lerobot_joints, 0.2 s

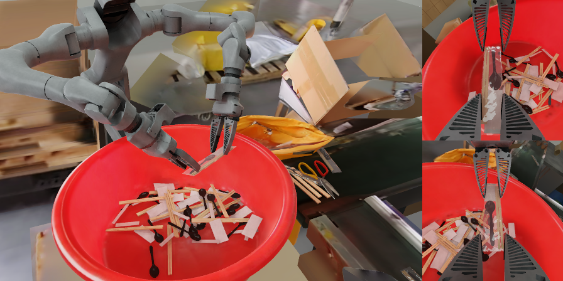R joints 50 -64 -101 -92 36 -4 62, 587 -141 265, 18 59 -79, 94 14 31, 48. L joints -34 55 78 -118 -47 52 -32, 571 -2 251, 34 -54 -77, -94 -16 -30, 43. Camera 1246 -651 927, -61 55 -56, 67 74 0
{"right_j1.pos": 50.1, "right_j2.pos": -64.2, "right_j3.pos": -101.3, "right_j4.pos": -92.1, "right_j5.pos": 36.4, "right_j6.pos": -4.3, "right_j7.pos": 62.5, "right_grip.pos": 40, "left_j1.pos": -33.8, "left_j2.pos": 55.2, "left_j3.pos": 77.7, "left_j4.pos": -118.1, "left_j5.pos": -47.5, "left_j6.pos": 51.9, "left_j7.pos": -32.3, "left_grip.pos": 36}

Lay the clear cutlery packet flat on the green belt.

{"right_j1.pos": 50.1, "right_j2.pos": -64.1, "right_j3.pos": -101.3, "right_j4.pos": -91.7, "right_j5.pos": 36.4, "right_j6.pos": -4.0, "right_j7.pos": 62.6, "right_grip.pos": 52, "left_j1.pos": -33.8, "left_j2.pos": 55.2, "left_j3.pos": 77.7, "left_j4.pos": -118.1, "left_j5.pos": -47.5, "left_j6.pos": 51.9, "left_j7.pos": -32.3, "left_grip.pos": 32}
